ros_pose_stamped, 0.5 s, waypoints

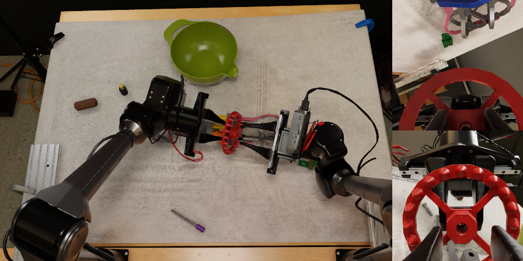R 277 -43 154, 26 97 -1, 91 -25 32, 34. L 290 9 147, -7 -88 -47, 92 -25 32, 26. Camera -33 17 968, 37 6 -93, 0 -100 -7
right_pose: {position: {x: 0.2770, y: -0.0432, z: 0.1540}, orientation: {x: -0.485, y: -0.517, z: -0.622, w: 0.332}}
right_gripper: {position: 0.0344}
left_pose: {position: {x: 0.2897, y: 0.0087, z: 0.1474}, orientation: {x: 0.726, y: 0.456, z: -0.310, w: 0.412}}
left_gripper: {position: 0.0257}

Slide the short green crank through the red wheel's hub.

right_pose: {position: {x: 0.2676, y: -0.0665, z: 0.1536}, orientation: {x: -0.488, y: -0.517, z: -0.621, w: 0.332}}
right_gripper: {position: 0.0346}
left_pose: {position: {x: 0.2897, y: 0.0087, z: 0.1474}, orientation: {x: 0.726, y: 0.455, z: -0.310, w: 0.412}}
left_gripper: {position: 0.0000}
